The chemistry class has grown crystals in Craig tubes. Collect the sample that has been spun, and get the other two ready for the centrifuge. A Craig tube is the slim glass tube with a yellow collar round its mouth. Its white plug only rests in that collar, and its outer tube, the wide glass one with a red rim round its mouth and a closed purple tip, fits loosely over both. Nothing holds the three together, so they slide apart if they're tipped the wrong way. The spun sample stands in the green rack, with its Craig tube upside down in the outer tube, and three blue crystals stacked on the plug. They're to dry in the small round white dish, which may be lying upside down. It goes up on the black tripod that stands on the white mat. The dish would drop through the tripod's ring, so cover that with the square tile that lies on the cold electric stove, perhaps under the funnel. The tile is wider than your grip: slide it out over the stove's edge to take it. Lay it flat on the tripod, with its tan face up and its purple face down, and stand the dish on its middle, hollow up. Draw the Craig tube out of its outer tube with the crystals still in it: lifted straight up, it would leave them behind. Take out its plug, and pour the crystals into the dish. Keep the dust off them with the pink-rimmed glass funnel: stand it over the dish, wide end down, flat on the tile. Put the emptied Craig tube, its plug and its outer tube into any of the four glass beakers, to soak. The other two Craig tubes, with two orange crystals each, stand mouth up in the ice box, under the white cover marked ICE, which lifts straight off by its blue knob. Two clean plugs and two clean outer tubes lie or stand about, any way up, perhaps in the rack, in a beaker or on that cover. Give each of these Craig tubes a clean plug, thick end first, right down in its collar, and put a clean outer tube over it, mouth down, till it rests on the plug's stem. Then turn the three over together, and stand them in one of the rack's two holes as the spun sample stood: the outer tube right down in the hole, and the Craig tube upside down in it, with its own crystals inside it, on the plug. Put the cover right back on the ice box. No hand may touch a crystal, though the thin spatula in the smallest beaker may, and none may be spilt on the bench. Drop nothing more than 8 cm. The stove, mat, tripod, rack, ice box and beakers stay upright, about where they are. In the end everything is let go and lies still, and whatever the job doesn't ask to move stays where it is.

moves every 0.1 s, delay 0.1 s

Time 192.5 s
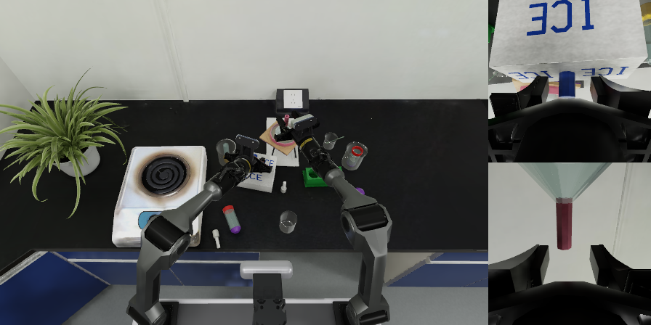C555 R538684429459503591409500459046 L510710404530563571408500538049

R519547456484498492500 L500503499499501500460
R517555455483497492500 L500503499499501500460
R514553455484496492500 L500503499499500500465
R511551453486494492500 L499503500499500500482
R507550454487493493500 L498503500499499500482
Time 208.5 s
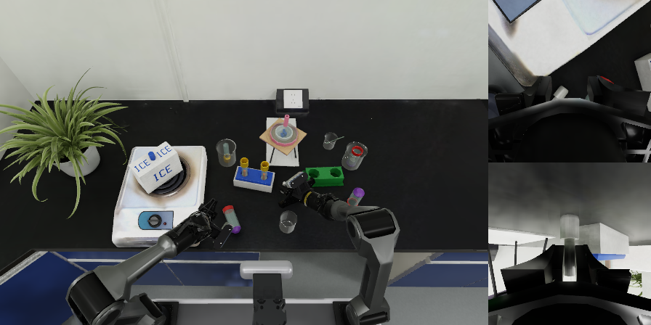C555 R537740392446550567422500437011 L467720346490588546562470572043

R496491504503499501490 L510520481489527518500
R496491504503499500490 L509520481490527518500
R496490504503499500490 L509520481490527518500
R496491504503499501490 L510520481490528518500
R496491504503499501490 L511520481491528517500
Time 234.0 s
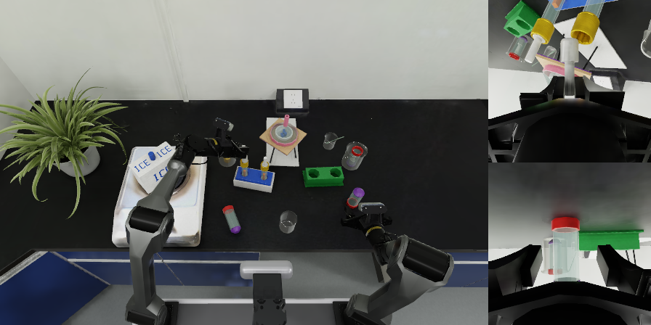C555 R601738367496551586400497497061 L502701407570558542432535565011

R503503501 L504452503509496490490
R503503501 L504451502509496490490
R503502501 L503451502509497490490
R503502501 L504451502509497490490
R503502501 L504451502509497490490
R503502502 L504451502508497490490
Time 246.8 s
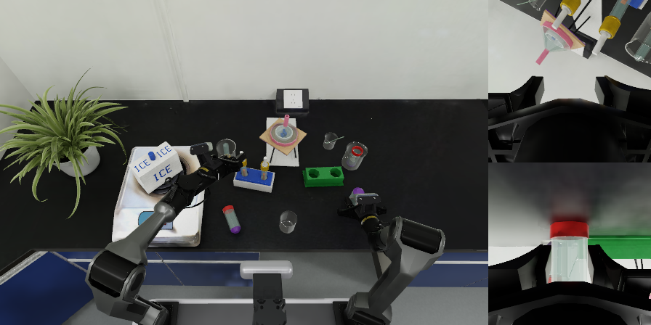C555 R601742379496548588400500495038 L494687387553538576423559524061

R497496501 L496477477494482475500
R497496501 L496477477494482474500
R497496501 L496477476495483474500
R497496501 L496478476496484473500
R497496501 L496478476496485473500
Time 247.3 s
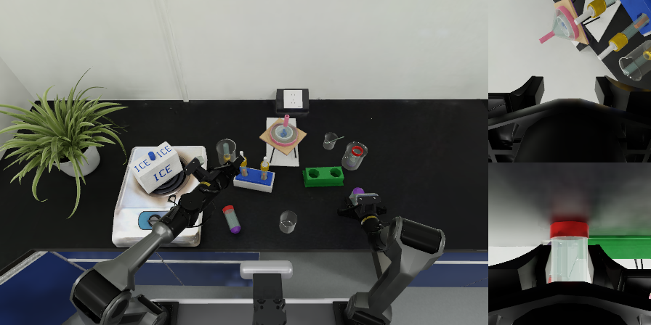C555 R601742379496548588400500495038 L493682376545531584447585497061

R498496501 L497478476497486474500
R499496501 L496478477498486474500
R500496500 L494479477497485473500
R500496500 L494483486499489481500
R500496500 L494487495501493491500
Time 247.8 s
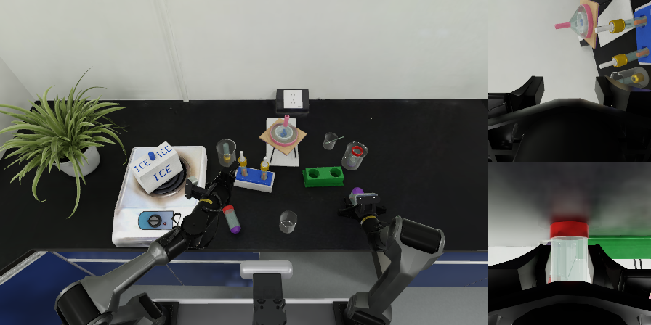C555 R601742379496548588400500495038 L494677366540524588479596483061

R500496500 L495490501503496498500
R500497500 L497492502503498501500
R500498500 L497492502504498501500
L498492502504499501500
L498491502504499502500
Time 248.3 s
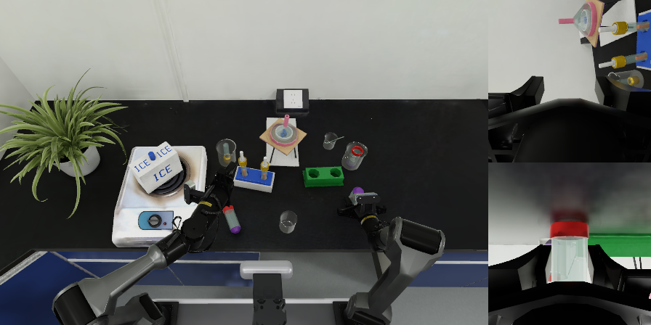C555 R601741379496547588400500495038 L493676365538524589487597480061

L498491502504499502500
L498490502505499503500
L498490502505499503500
L498491502504499502500
L498491502504499502500
L498490502505499502500
L498490502505499503500
L498491502504499502500
L498491502505499503500
L498490502505499503500
L498491502504499503500
L498491502505499503500
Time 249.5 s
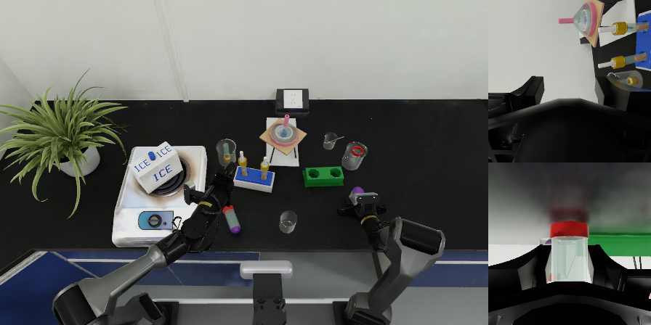C555 R601741379495547588400500495038 L493676365538524589487597480061

L498490502505499502500
L498490502504499502500
L498490502505499502500
L498490502505499503500
L498491502504499502500
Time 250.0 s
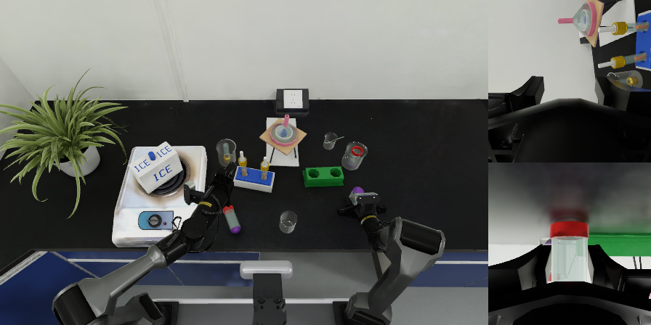C555 R601741379495547588400500495038 L493676365538524589487597480061

L498491502505499503500
R501489501501500500490 L498491502505499503500
R501478502 L498491502505499503500
R499468503503499499490 L498490502505499503500
R497464504503498498490 L498490502505499503500
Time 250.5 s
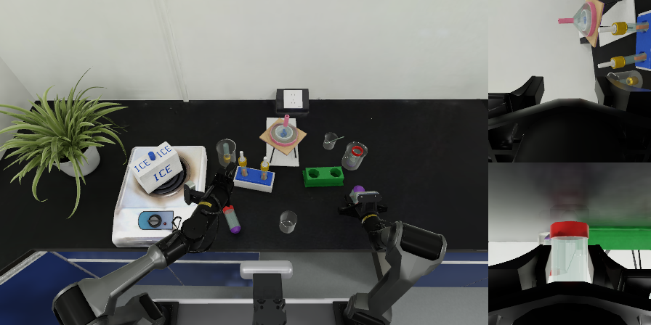C555 R600736379495546589400501494038 L493676365538524589487597480061

R485463506507492495490 L498490502505499503500
R474463507510486492490 L498491502505499503500
R461464508513482490490 L498491502505499503500
R452462509515479488490 L499490502505499503500
R447460511517479488490 L498490502505499503500
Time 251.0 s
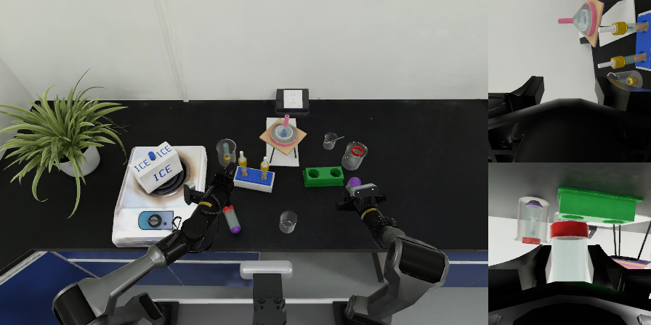C555 R592723381485538591403510479038 L493677365538524589487597480061

R445459511517479488490 L498490502505499503500
R445459510517480488490 L498491502505499503500
R444459510518480488490 L499490502505499503500
R443459510519481488490 L498490502505499503500
R443459509519481488490 L498490502505499503500
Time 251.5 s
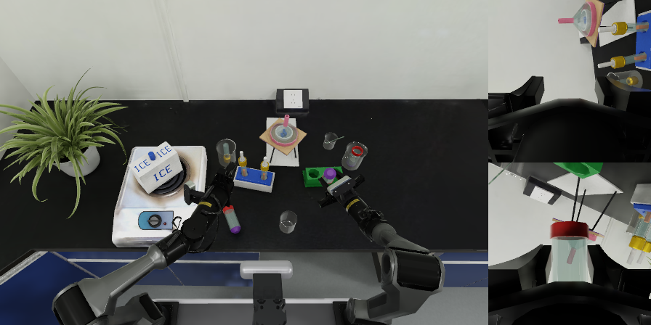C555 R568709384461523589417534455038 L493676365538524589487597480061

R442458509520482488490 L498491502505499503500
R442458508520483489490 L498490502505499503500
R442458508521484489490 L498490502505499503500
R442460508521485490490 L498490502505499503500
R441465508521486490490 L499490502505499503500
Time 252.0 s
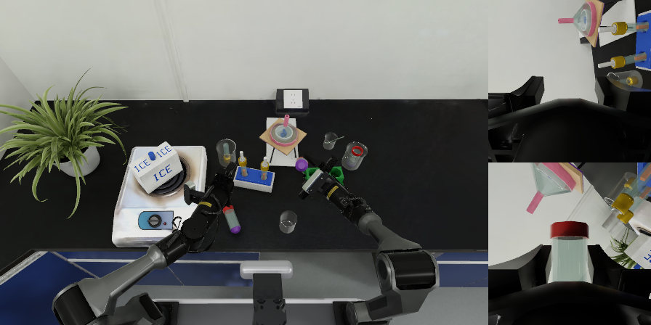C555 R541691387438508578443564448038 L493676365538524589487597480061

R440470508520486489490 L498490502505499503500
R439473508521487489490 L499491502504499502500
R439476509521487489490 L500491501504500502500
R441480509522488490490 L500491501504500502500
R442481508522489491490 L500492501504500502500
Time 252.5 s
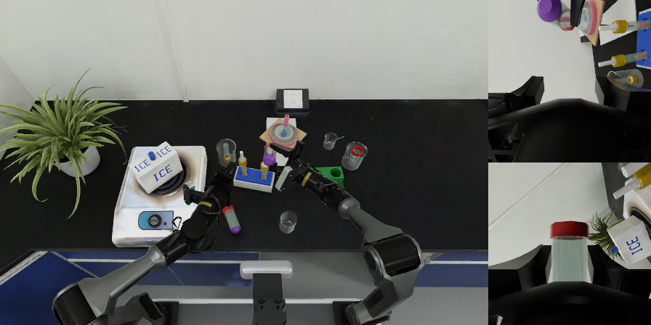C555 R517681389423500564465584458038 L492676365537523590486597480061

R447484506523489492490 L500492502504500502500
R450484503523490493490 L500492501504500502500
R464487497518492495490 L500492501504500502500
R474490491513495497490 L500492501503500501500
R488490494507498500490 L500492501503500501500
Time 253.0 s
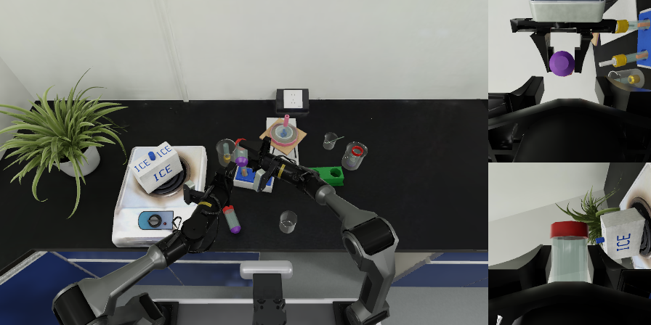C555 R496679389412496548485597480038 L492676365537523590486597481061

R495488499504501502490 L500492501503500502500
R500488503501502503490 L500492501503500502500
R501488505501503504490 L500493501503500501500
R502488505500503504490 L500492502503499501500
R502488505500503504490 L500492502503499500500
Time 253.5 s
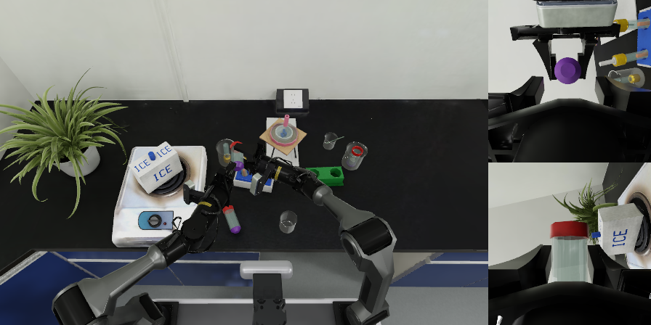C555 R493680387411497545488598484038 L492676365537523590485597481061

R502488505500503504490 L500492502503500501500
R502487505500503504490 L500492502503500501500
R502488505500503504490 L500492502503500501500
R502488505500503504490 L500492502503500501500
R502487505500503504490 L500492502503500501500
R502487505500503504490 L500492501503500501500
R502488505500503504490 L500492501503500501500
R502488505500503504490 L500493502503500501500
R502488505500503504490 L500493502503499501500
R502487505500503504490 L500493501503499501500
R502487505500503504490 L500493501
R502489505500502504490 L500493501
R502490505500502504490 L500493502
R502490504500502504490 L500493502
R502491504500502504490 L500493502
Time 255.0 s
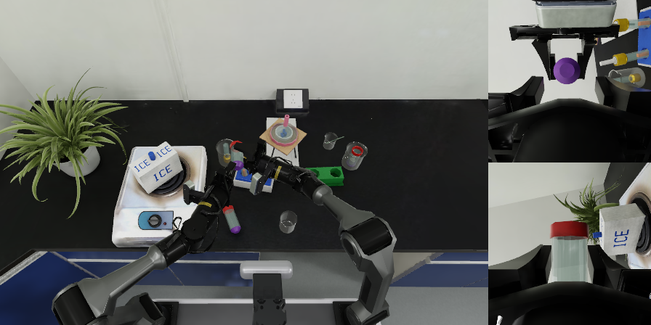C555 R493679387411496545488598485038 L492676365537523590485597482061

R502491505499503503490 L500493502
R502491505499503503490 L500493502
R502492505499503503490 L500495501
R502492505499503503490 L500496501
R502491505499503503490 L500496501
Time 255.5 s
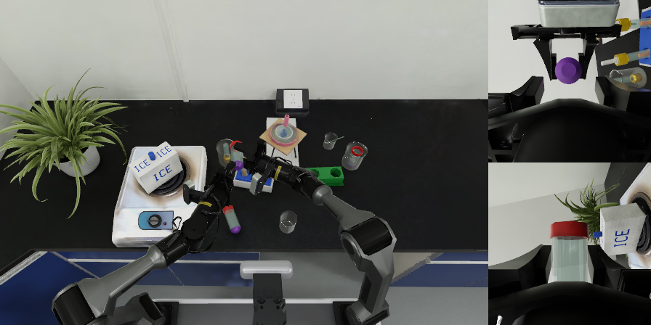C555 R493679387411496545488598485038 L492675365537522590485597482061

R502492505499503503490 L501496501
R502491505499503503490 L501496501
R503491505499503503490 L500496501
R503492505499503503490 L500496501
R502491505499503503490 L500496501
R503491505499503503490 L501496501
R503491505499503503490 L501496501
R502491505499503503490 L500496501
R503492505499503503490 L501497501
R503492505499503503490 L501497501
R503491505499503503490 L501497501
R503491505499503503490 L500497501
R503491505499503503490 L501498501
R503491505499503503490 L501498501
R502492505499503503490 L500498501
R502492504499502503490 L500498501
R501494502 L501498500
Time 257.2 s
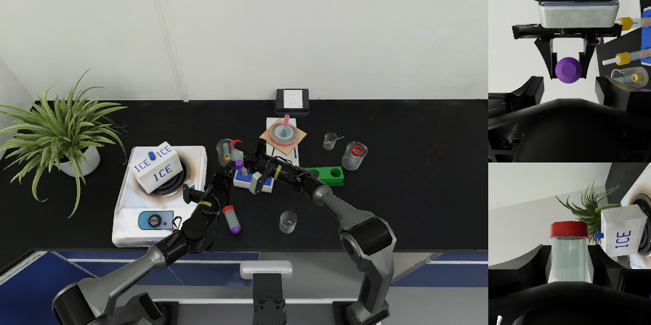C555 R494678387411495546487598484038 L492675365537522591485597483061

R501495501 L500498501
R501495501 L500498501
R501495501 L500498501
R501495501 L500498501
R501495501
R501495501
R501496501
R501497501
R500498500
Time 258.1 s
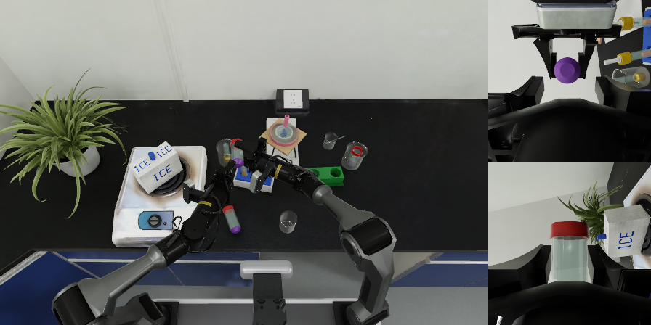C555 R494677388412494546485598484038 L492674365537521591485597484061

R500498500
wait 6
L503502510499500499500
L506502518
L507503522
L506503519
L505502515
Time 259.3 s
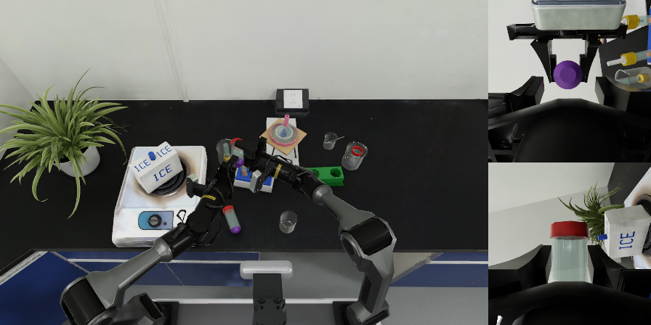C555 R494677388412494547485598484038 L494675371536521591484597484061

L504501512
L503499510499499497500
L501499507499499497500
L500498506499499497500
L499498507500499497500
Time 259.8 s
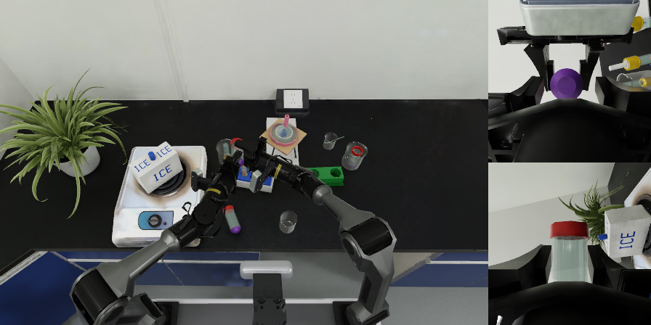C555 R494677388412494547485598484038 L496676375536522591484597483061

L500498508
L500498507
L499497504
L498496501
L497496500
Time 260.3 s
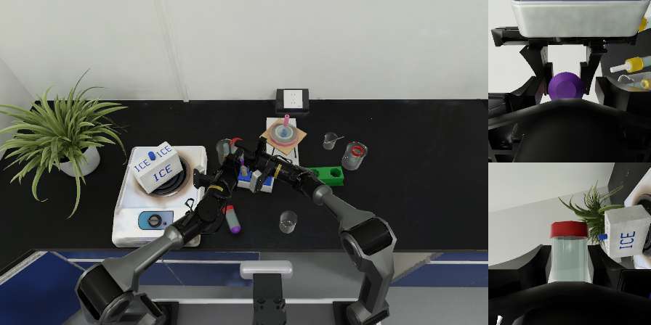C555 R494677388412494547485598484038 L497677378536522591484597483061

L497496500
L496496500500499497460
L497496500500499497460
L496496500499499497460
L496499500499499498463
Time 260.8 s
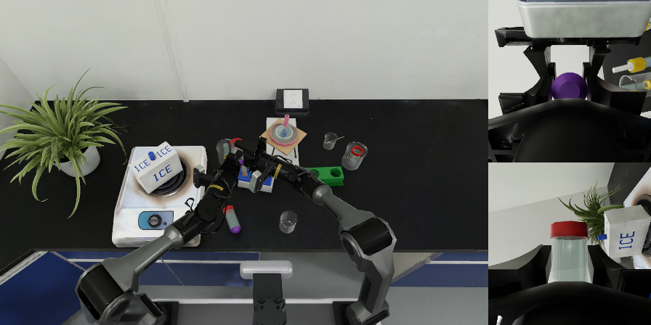C555 R494677388412494547485598484038 L498676378537521591484597484038

L496499500499499498463
L496499499499499498463
L496499499
L496499499
L496499499
L496499500
L496499499
L496499499
L496499499
L496499499
L496499500
L497499500
L497499500
L497499499
L497499500
L497499500
L497499500
L497499499
L497499499
L497499500
L497499500
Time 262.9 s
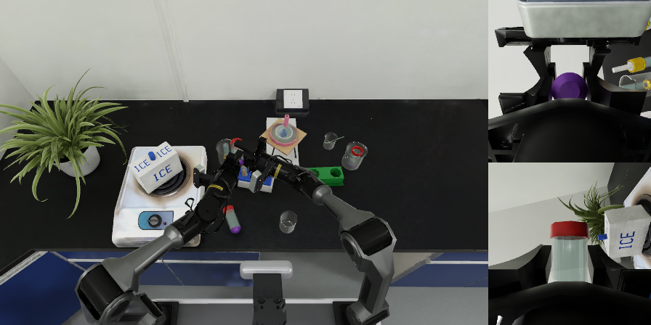C555 R494677388412494547485598484038 L498676378537521591484597484038

L497499500
L497499500
L497499500
L497499500
L497499500
L497499500
R501500500500500500525 L497499500
R500500500501500500525 L497499500
R500500500500500500521 L497499500
R500504502 L498498499
R500506502 L499498498
R500506502 L500498498
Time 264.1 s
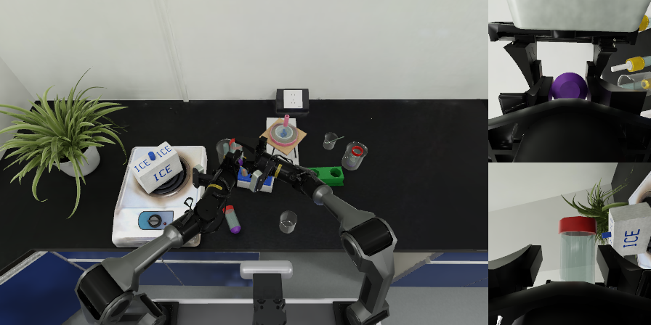C555 R494675387412492546483597485061 L497676378536522591485597483038

R500506503 L500498498
R510508498 L500497498
R519510493 L499498499
R532514487499501497500 L499498499
R539515483499501496500 L499498499
R537513476500499493500 L498496498503504507490
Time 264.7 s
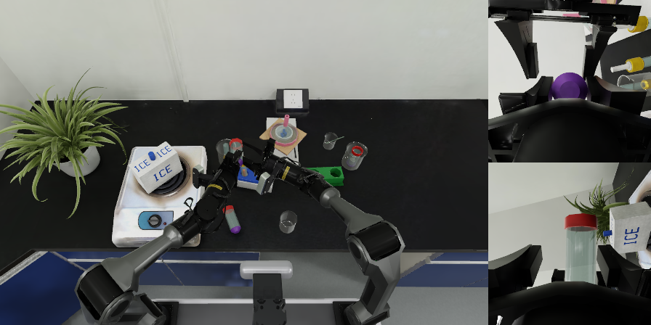C555 R501674385412490547481597484062 L497676378536522591486597482038

R531512471500497490500 L497495497505509514490
R519511473500496490500 L498495497506513518490
R511512477499496491500 L500496496507514520490
R504516489497498494500 L501496495508516521490
R501520498496500495500 L501496494508517522490
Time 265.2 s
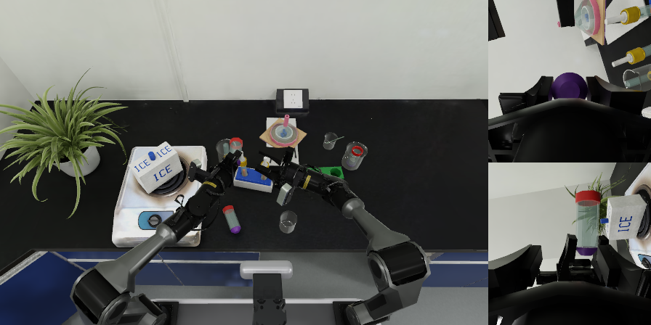C555 R511670373410493542488599490062 L496676378544525587467594490038

R500522504495501496500 L501495494509518522490
R501523506494502496500 L502493494510518521490
R501523506494502496500 L502489495512518519490
R500523506494502496500 L502487495513518518490
R500523506495502496500 L502487495513519517490
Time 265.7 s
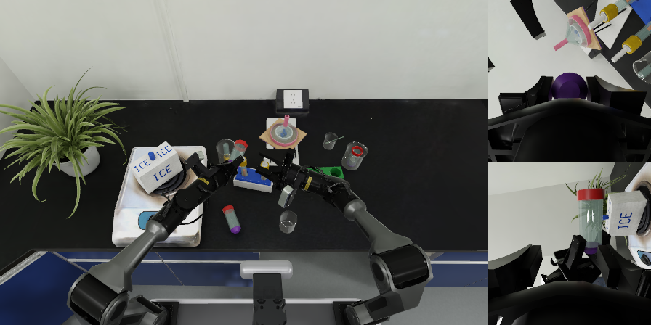C555 R511670372409493541488599490062 L495677376557531576437576516038

R500523507495502496500 L503487495513519517490
R500523507495502496500 L503489494513520519490
R500522507495502496500 L504491494513520520490
R500522507495502496500 L504495494512520520490
R500522507495502496500 L504497495511521520490
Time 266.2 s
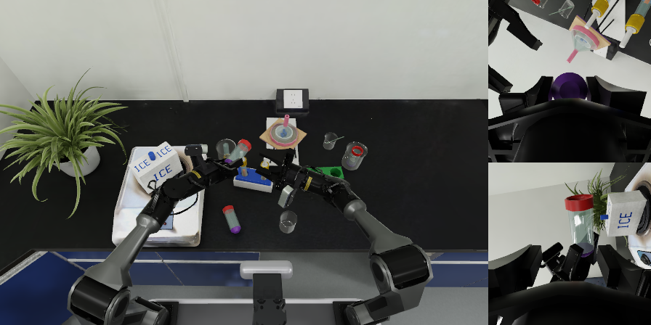C555 R511670372409493541488599490062 L494675374566536566427553544038

R500522507495502496500 L503498495511521519490
R500522507495502496500 L502498496511521519490
R500521506495502496500 L502498496511521519490
R500518506496501497500 L502497496510521519490
R500512504497501498500 L503496497506514510490
